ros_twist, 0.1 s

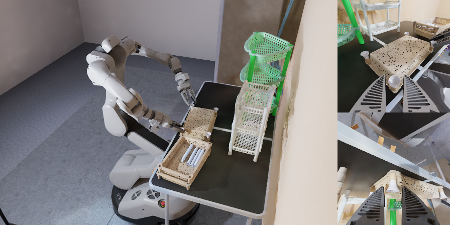R 425 35 57, 64 50 -59, -61 79 0, 46. L 404 335 71, 60 -54 -59, -67 -74 0, 45. Camera 886 -1462 1253, -28 77 -56, 94 34 0

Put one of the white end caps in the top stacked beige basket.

right_twist: {linear: {x: 0.000, y: 0.000, z: 0.000}, angular: {x: 0.00, y: 0.00, z: 0.00}}
right_gripper: {position: 0.047}
left_twist: {linear: {x: 0.003, y: -0.003, z: 0.012}, angular: {x: 0.00, y: 0.00, z: 0.00}}
left_gripper: {position: 0.044}
